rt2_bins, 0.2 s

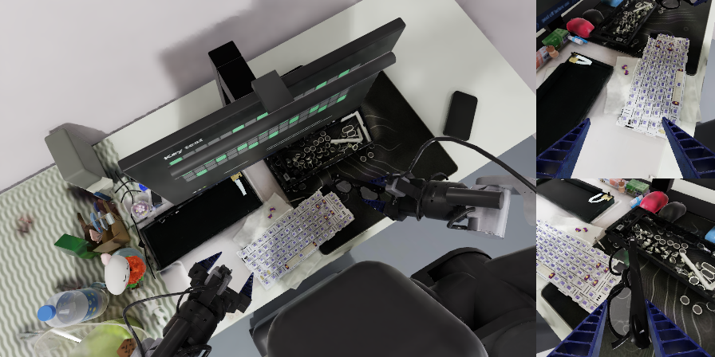R 214 -316 98, 59 49 -64, 63 -77 0, 49. L 233 75 122, 36 -71 -60, -90 -44 -1, 91. Camera 193 6 1014, 20 -12 -97, -52 -85 0

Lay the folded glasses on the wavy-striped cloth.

0 127 150 126 127 128 150 151 127 117 130 130 128 108 35
